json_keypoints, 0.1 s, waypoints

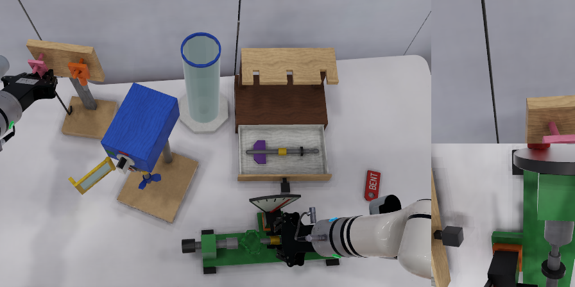R 293 -88 73, 20 45 -87, -98 3 -21, 16. L 600 300 196, 78 -19 -60, -24 -97 0, 14. Camera 133 33 914, 39 -4 -92, -9 -100 0
{"right": {"points": [269.6, -142.8, 177.6, 310.6, -88.9, 76.9, 275.8, -87.9, 69.6]}, "left": {"points": [506.7, 323.1, 267.6, 596.0, 283.9, 195.7, 604.0, 316.8, 195.7]}}

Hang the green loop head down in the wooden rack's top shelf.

{"right": {"points": [269.5, -131.1, 183.0, 303.0, -79.8, 79.3, 283.1, -79.5, 75.0]}, "left": {"points": [506.5, 322.6, 268.3, 597.6, 290.1, 196.6, 602.3, 309.6, 196.6]}}
